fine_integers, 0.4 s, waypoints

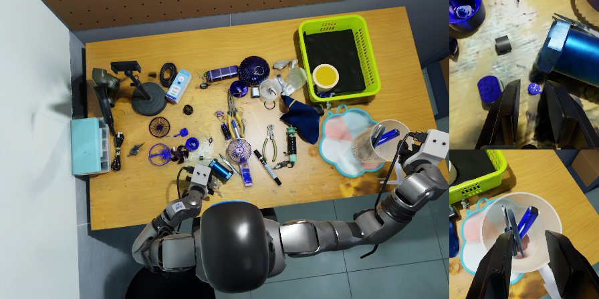R 186 -485 237, 63 -35 -70, -44 -90 5, 29. L 198 72 11, 61 -27 -75, -40 -92 1, 23. Camera 120 17 941, 16 -2 -99, -13 -99 0
18553,-48531,23743,26429,-5794,10943,2949,19761,7223,1071,27445,-5743,10400,2323

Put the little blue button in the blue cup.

18551,-48547,23763,26421,-5789,10938,2976,19291,7229,793,27483,-5839,10132,0
